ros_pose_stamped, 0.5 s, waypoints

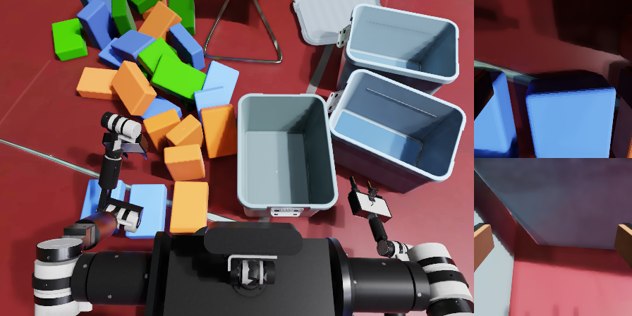R 404 -456 196, 93 3 -36, -10 -93 -35, 74. L 491 455 200, 1 -2 -100, -1 -100 2, 74. Camera -44 30 1406, 41 1 -91, 3 -100 0
right_pose: {position: {x: 0.4040, y: -0.4564, z: 0.1958}, orientation: {x: -0.811, y: 0.144, z: -0.554, w: 0.118}}
right_gripper: {position: 0.0740}
left_pose: {position: {x: 0.4910, y: 0.4553, z: 0.2000}, orientation: {x: 1.000, y: -0.006, z: 0.005, w: 0.011}}
left_gripper: {position: 0.0740}

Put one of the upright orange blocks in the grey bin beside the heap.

left_pose: {position: {x: 0.5108, y: 0.4265, z: 0.2522}, orientation: {x: 0.988, y: -0.114, z: 0.089, w: 0.043}}
